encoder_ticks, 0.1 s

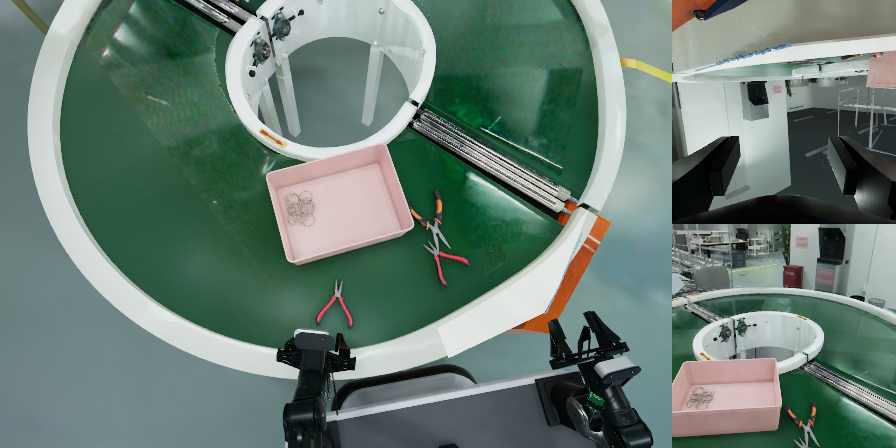R joints 3 0 1 -2 15 7, 191 -293 119, 99 4 -16, -3 100 6, 71. L joints -8 62 -27 -14 27 20, 254 244 60, 57 -19 -80, 29 96 -2, 71. Camera 246 211 996, 27 -5 -96, -18 -98 0
2078,2052,2062,2028,2224,2130,71,1957,2751,1740,1890,2352,2270,71

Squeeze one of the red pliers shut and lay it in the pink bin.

2078,2052,2062,2028,2224,2130,71,1956,2796,1668,1881,2380,2269,71
